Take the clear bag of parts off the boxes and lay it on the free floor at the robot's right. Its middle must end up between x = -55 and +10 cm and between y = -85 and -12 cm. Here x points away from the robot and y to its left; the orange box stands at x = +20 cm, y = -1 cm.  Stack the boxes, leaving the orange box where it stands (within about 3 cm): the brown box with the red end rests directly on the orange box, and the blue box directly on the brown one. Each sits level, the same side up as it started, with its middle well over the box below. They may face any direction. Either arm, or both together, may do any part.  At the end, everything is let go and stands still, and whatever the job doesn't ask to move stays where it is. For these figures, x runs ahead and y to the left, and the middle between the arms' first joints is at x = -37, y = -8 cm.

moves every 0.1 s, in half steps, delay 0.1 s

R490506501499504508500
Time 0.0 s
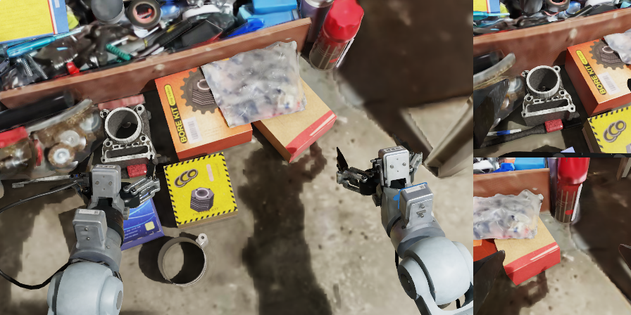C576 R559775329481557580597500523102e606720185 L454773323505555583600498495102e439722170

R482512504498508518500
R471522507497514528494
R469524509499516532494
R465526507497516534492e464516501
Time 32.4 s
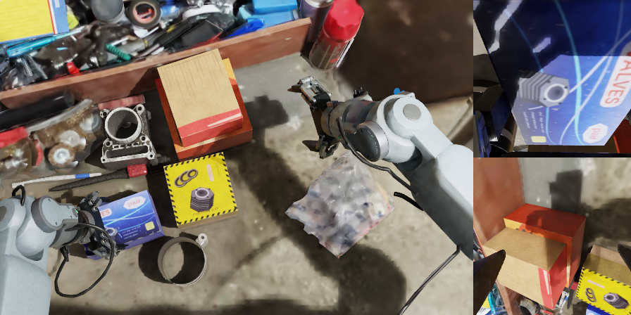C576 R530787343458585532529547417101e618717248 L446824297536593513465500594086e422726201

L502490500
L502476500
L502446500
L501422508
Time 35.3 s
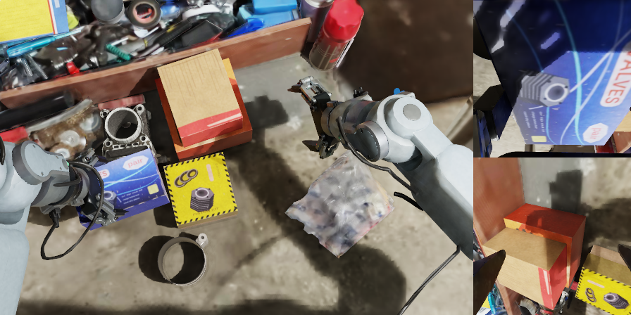C576 R530787343458585532529547417101e618717248 L455777309536593512466501594085e410718213

L541488560500504500490e497492572
L536494564
L538498564
L543500560
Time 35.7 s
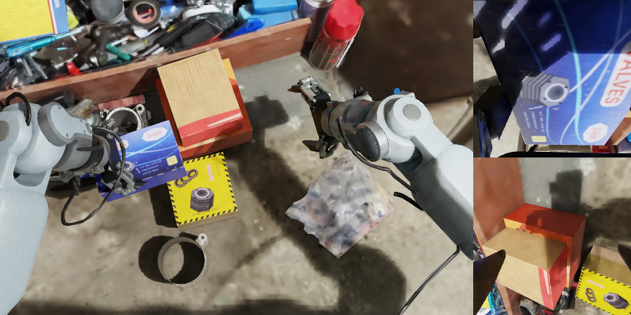C576 R530787343458585532529547417101e618717248 L462776320536593512467501594085e411719225

L540502562
L540502562500502500490e518490568
L538500562e518486570
L536500564
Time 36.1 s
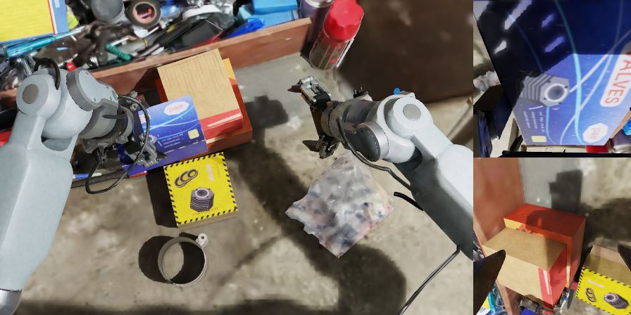C576 R530787343458585532529547417101e618717248 L471776332536592512468501595085e417719238

L540502564502502502490
L540502564
L538500564
L538500564500502500490
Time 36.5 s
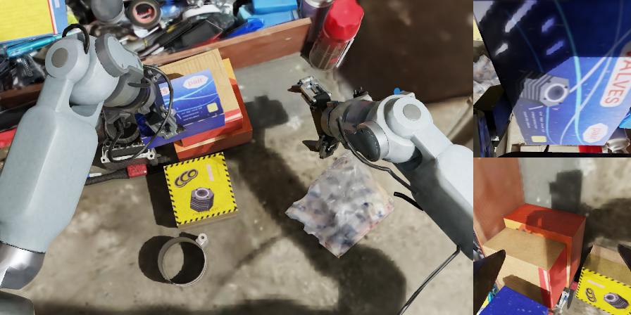C576 R530787343458585532529547417101e618717248 L479776344536593512469500595085e424718251

L536510564
L536520562e541480558
L523518538e525482538
L506526517
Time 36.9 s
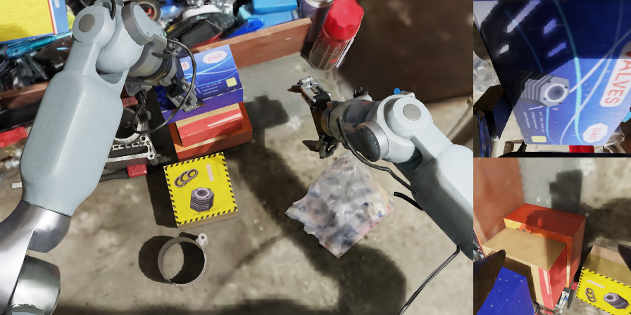C576 R530787343458585532529547417101e618717248 L487778355536592512470500595085e432715261

L497540506
L500538500
L502530496
L502514500
